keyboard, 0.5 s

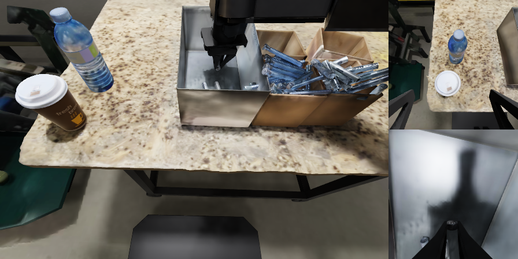R 74 321 415, -1 99 11, 99 -1 16, 14. L -274 85 207, 1 76 65, 100 0 -1, 99. Base. Camera 358, 2 85 52, 100 -2 0

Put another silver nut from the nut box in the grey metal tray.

R> d1 f8 l1 z12
